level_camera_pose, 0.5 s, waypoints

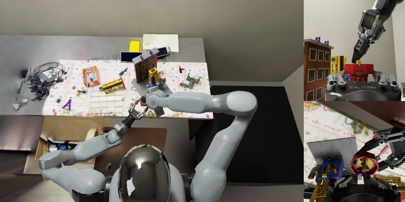R -40 1034 514, -21 85 47, -91 0 -41, 14. L -44 1066 499, 63 -23 74, 76 1 -65, 65. Camera 1221, 0 90 43, 100 0 0
R490759379479585547409500459014 L489767375563477574576501435065

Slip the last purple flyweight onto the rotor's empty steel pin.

R499755378473585544415500447022 L489767375564477574576501435023
